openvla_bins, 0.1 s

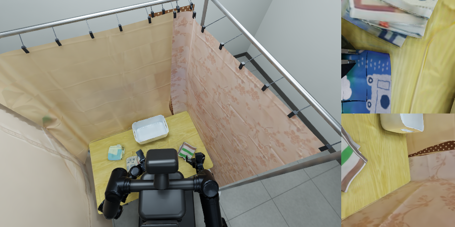R 184 323 1311, -13 -44 89, 99 -15 7, 107. L -184 439 1402, 2 30 95, 85 -51 15, 10. Camera 1470, 0 -49 -87

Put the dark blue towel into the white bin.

128 128 128 128 128 128 255 127 127 127 128 128 128 0
